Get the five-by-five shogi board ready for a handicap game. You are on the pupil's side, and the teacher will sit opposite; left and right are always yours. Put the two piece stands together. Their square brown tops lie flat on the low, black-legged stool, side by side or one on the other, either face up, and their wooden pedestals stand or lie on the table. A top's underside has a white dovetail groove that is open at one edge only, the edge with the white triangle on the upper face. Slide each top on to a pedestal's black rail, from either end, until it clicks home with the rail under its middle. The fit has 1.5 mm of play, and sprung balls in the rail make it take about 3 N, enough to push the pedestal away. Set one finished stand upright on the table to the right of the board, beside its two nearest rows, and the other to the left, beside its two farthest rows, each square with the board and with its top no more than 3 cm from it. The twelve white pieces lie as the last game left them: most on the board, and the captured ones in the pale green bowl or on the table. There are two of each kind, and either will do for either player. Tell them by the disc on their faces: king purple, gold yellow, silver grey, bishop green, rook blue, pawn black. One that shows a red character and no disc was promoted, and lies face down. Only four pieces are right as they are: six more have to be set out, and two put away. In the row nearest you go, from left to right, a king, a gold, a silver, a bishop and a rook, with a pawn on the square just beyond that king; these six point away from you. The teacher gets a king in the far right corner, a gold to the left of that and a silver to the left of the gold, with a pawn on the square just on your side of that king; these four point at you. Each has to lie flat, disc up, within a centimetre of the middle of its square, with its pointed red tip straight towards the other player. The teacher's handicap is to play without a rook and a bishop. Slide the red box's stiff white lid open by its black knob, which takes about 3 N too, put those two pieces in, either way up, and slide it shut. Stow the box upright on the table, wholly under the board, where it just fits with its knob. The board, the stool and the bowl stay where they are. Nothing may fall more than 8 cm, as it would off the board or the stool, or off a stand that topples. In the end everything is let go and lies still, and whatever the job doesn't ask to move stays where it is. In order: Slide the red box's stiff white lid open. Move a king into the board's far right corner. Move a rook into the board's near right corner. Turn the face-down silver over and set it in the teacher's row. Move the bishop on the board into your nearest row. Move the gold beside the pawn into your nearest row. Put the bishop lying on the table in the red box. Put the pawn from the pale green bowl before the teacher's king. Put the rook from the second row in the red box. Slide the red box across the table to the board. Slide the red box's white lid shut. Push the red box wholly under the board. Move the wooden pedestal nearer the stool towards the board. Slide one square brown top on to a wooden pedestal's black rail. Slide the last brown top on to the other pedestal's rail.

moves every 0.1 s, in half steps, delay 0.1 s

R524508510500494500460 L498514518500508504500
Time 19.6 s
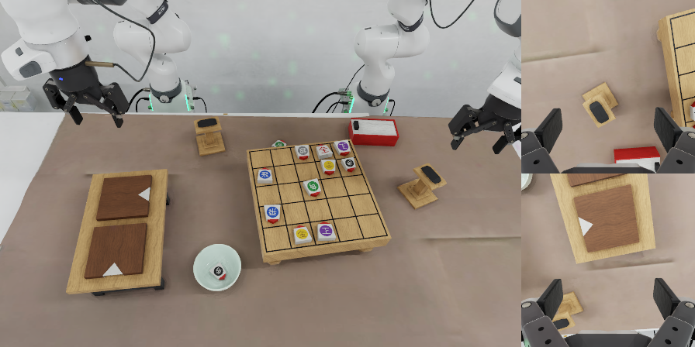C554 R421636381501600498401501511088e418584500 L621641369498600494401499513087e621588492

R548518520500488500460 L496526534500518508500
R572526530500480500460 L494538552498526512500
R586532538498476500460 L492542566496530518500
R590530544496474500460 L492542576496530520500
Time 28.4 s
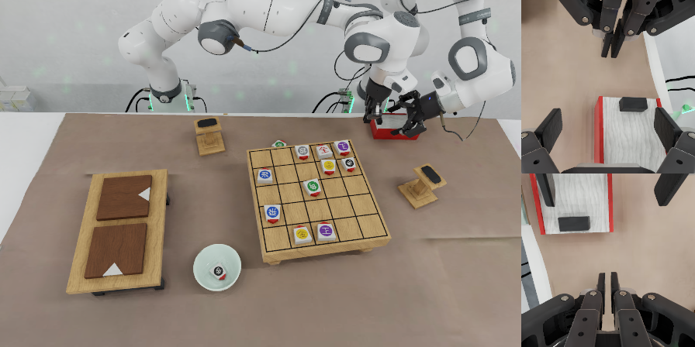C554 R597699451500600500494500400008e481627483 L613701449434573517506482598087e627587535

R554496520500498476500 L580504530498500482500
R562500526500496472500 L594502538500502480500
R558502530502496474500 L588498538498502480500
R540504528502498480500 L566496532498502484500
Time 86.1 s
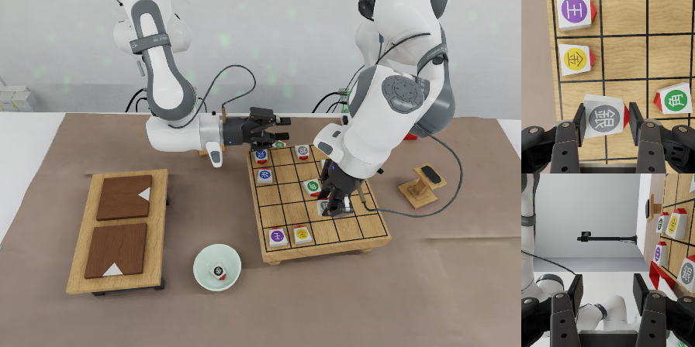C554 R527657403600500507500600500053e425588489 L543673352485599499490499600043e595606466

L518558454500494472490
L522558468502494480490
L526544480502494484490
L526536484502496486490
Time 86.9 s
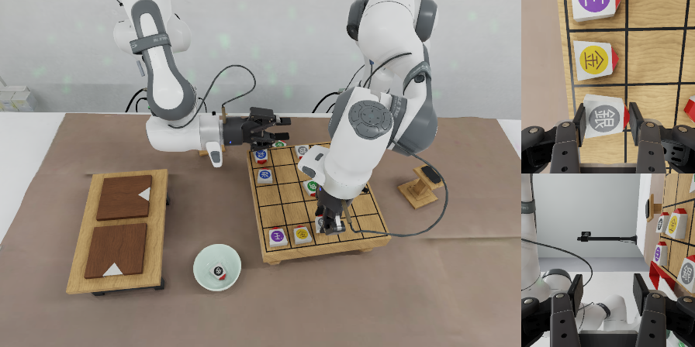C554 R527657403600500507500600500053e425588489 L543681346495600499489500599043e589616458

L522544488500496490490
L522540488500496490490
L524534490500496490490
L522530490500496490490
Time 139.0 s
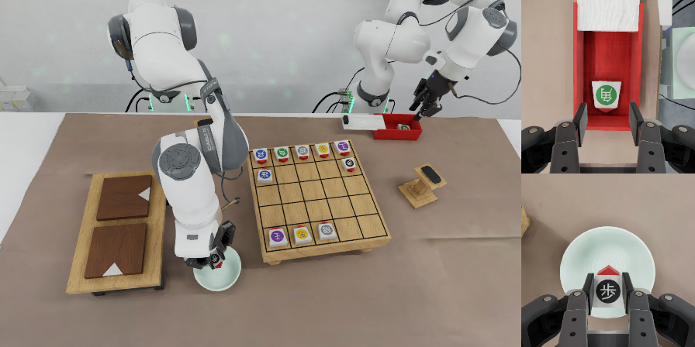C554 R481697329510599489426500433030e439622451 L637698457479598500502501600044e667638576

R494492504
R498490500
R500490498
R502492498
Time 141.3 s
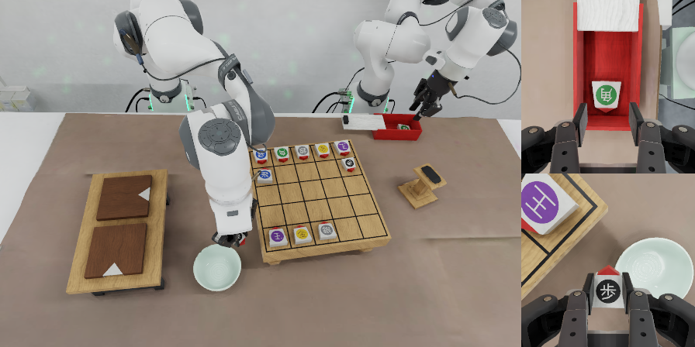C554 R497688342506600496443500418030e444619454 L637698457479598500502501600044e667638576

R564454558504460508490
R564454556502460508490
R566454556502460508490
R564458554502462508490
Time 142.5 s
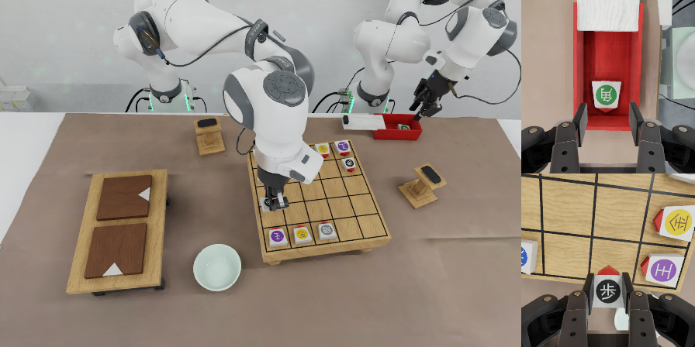C554 R514675358499600500535501406030e450619458 L637698457479598500502501600044e667638576

R508508500500346498490
R508510502500346498490
R510510502500346498490
R510512504500346498490
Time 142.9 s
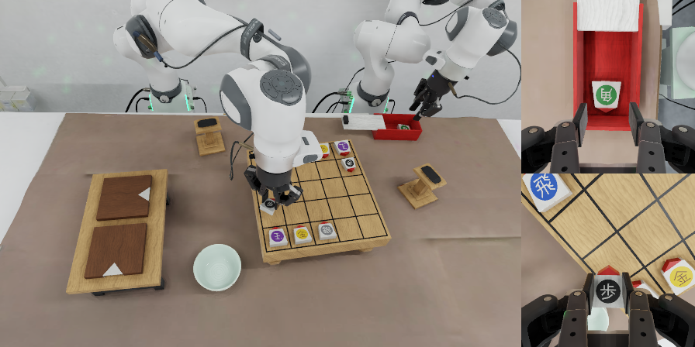C554 R513675357499600500591501458030e448619456 L637698457479598500502501600044e667638576

R510526504500390498490
R508540506500434500490
R508540506500468500490
R510542506500482500490
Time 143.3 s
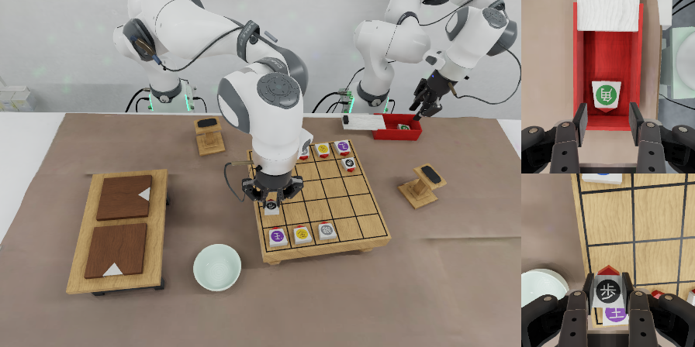C554 R513676357500600501600500507030e447619455 L637698457479598500502501600044e667638576

R508538506498486500490
R508536504498488500490
R506532504498490500490
R504530506498490500490e484492498
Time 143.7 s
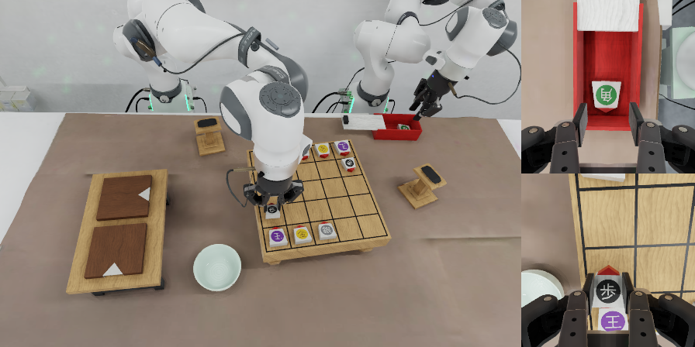C554 R513681357500600501600500510030e446619455 L637698457479598500502501600044e667638576

R504528506498490500490e482492498
R506530506500492498490
R506532506
R508528504
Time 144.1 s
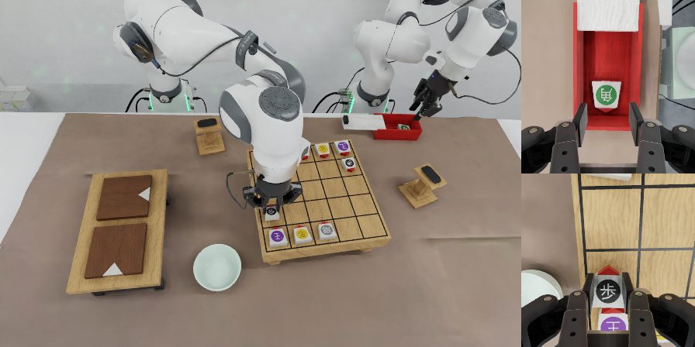C554 R513683357499600501599500512030e445619455 L637698457479598500502501600044e667638576

R510522506
R510516506
R510514506
R508514506
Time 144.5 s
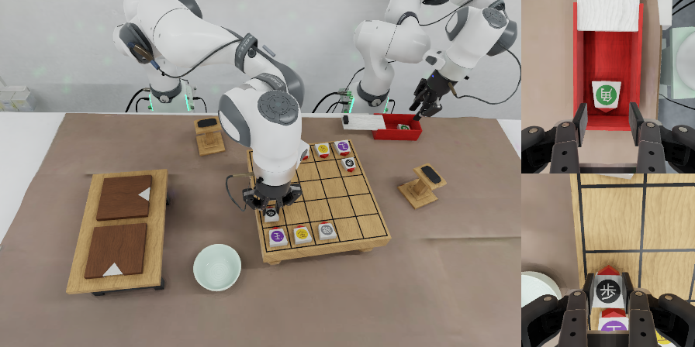C554 R513684357500600501599500512030e444619454 L637698457479598500502501600044e667638576

R508514506
R506512506
R502506506
hold
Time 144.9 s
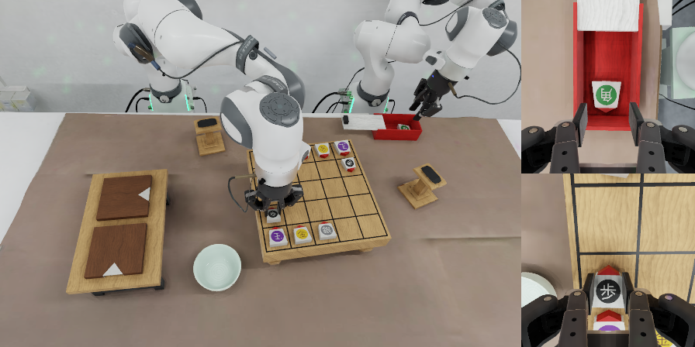C554 R514686357500600500599500513030e444619454 L637698457479598500502501600044e667638576

R498500504
R496500504
R496500504
R496500502
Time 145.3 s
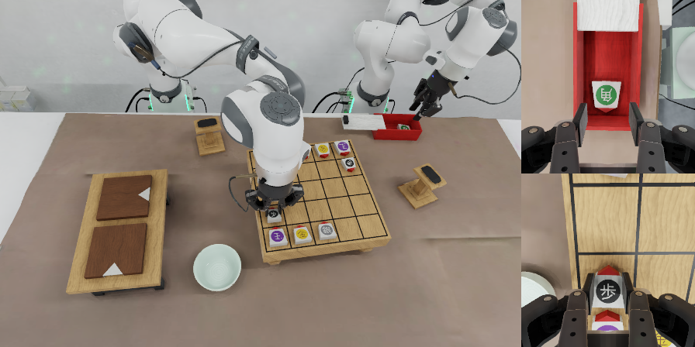C554 R514686357500600500599500514030e444619454 L637698457479598500502501600044e667638576

R496500502
hold
hold
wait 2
R496500500500500500514 L508482484
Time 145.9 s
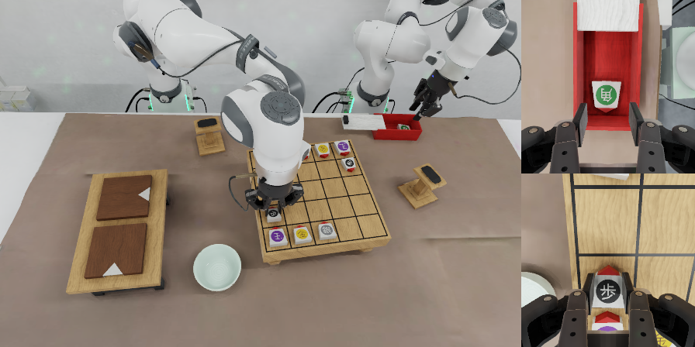C554 R514686357500600500599500514030e444618455 L637698457479598500502501600044e667638576

R496500500500500500512 L514462468
R498500500500500500512 L522440450
R500500500500500500508 L524426438
R504496500 L522420434506502500500
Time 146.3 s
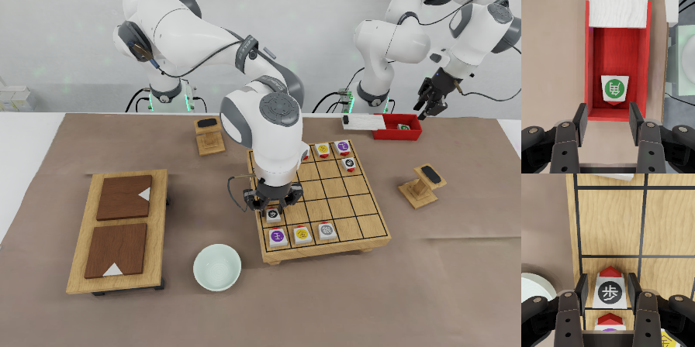C554 R513687357500600500599500514043e444618455 L639694453480598496501504600044e668637574

R504468498 L524408424510500502500
R504442500 L524394416512500502500
R502442522508504500507 L524396420514500502500
R500452544518506500507 L522402428514500502500
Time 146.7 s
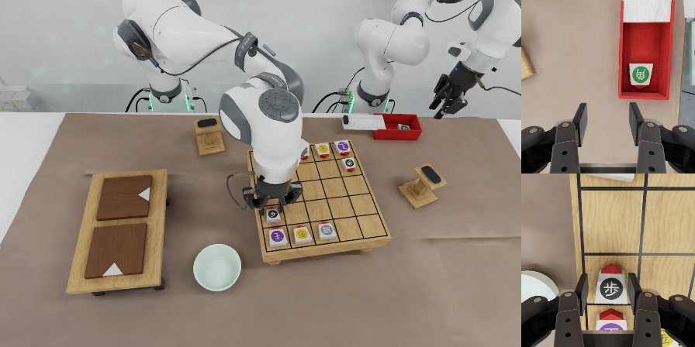C554 R513684358499600500599501514042e443617455 L644682441480598494502507600044e674630564

R504468562526510500507 L518410434514500502500
R512482550522510498500 L508436458514500502500
R512492560526514498500e496514488 L508438460512500502500
R512498576532516496500e492510488 L508436458512502504500
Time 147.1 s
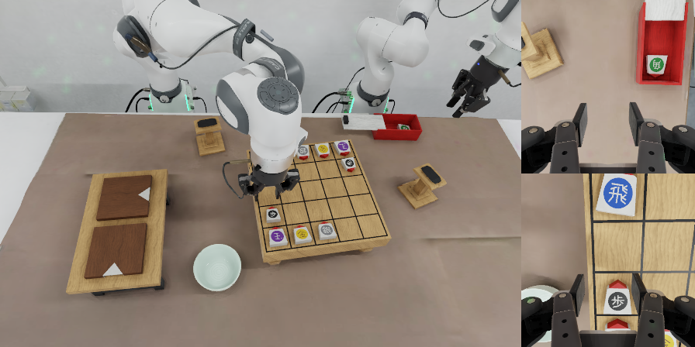C554 R510679365497600509599502513049e443616456 L648671432481598495501505600044e676621553

R510500582534518496500 L508434458510502504500
R506504576534518496500 L506440462510502504500
R504508568530516498500 L500454470510502506500
R504506562528516498500 L496466476512502506500
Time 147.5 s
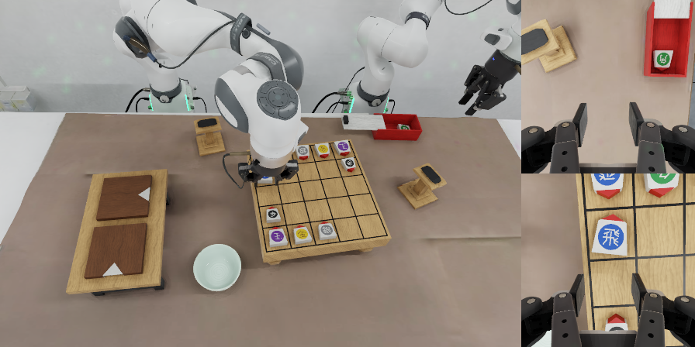C554 R510679375497597523600501508049e442616456 L651663426482598495501506600044e676616547

R506502554524514498500 L494474482512502506500e488464458
R506500546520512498500 L492478486510502506500
R506496540518512498500 L490482490510502506500
R506496538516512498500 L488486496510500506500
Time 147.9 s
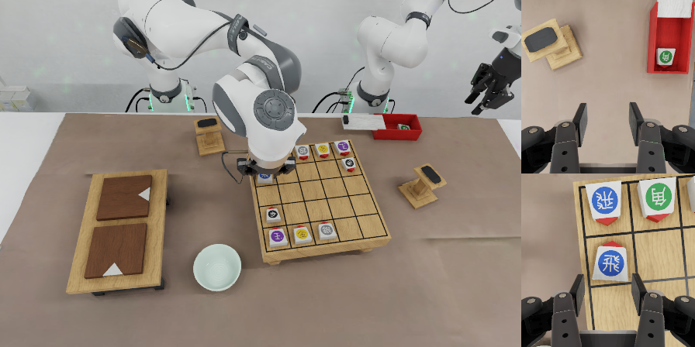C554 R509680382498595532600501504049e441616456 L653660423482598495501505600044e675613544

R506494536514510498500 L486490498510500508500
R506494534514510498500 L484492498510502508500
R506492534514510498500 L486492500510502508500
R506490530512510498500 L486492500510502506500
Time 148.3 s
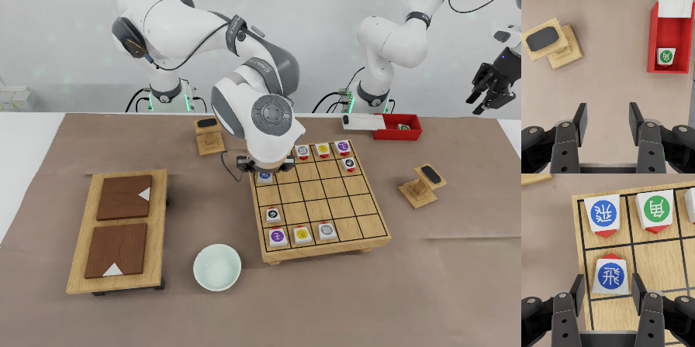C554 R509680385498593536600501502049e440615456 L653659423482598496501504600044e675612543

R506490524510508498500 L488492496508502504500
R506490520508508498500 L492494496
R506490518506508498500 L496498496
R508490516506508498500
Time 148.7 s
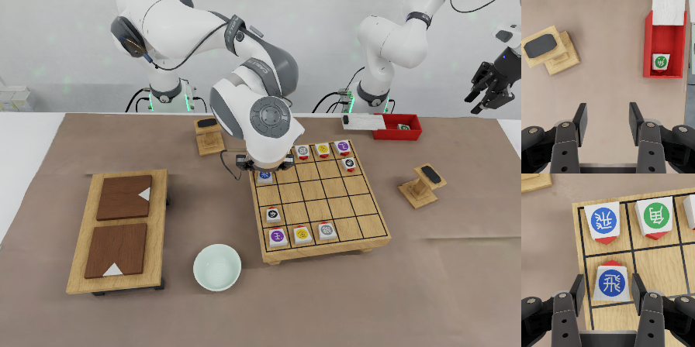C554 R509681387499592538600501501049e440615456 L651658423479598500502501600044e675611541

R508490514506506498500
R510490514506506498500 L502502504
R508492510504506498500 L502500504
R504494506 L500500504
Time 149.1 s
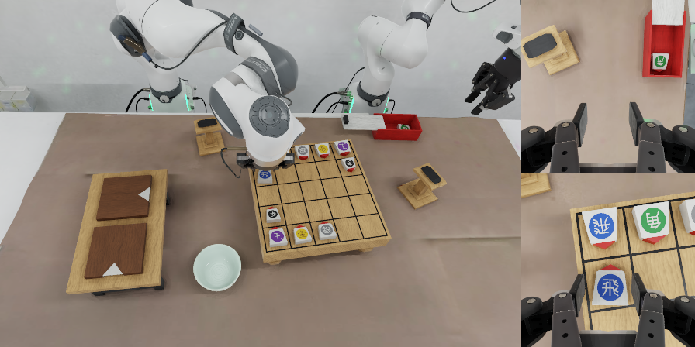C554 R509680388500592540600500500049e439614456 L651658422480598501502500600044e674610540

hold
L500500504
L500500504
hold
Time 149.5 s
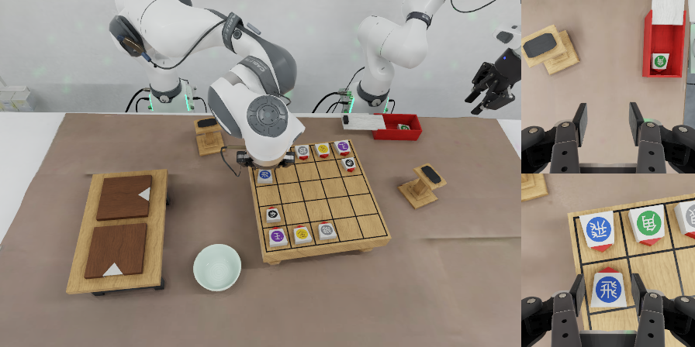C554 R510679388501591541600500498049e439614456 L651658422480598501502500600044e674610540

hold
L498500504
L496500502
L496500502
L496500502
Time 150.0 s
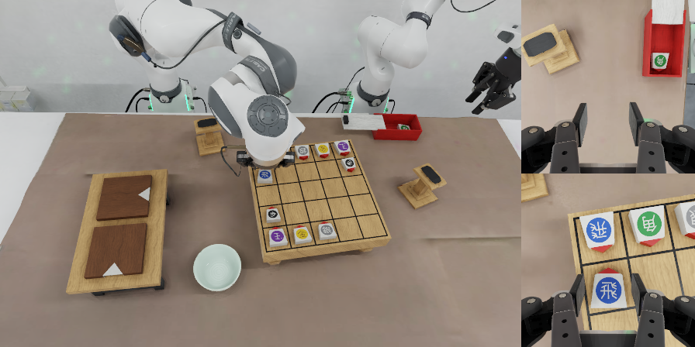C554 R510679389501591541600500498049e439614456 L651658423479598500502500600044e674610540

L496502502
L496502502
L496502502
hold
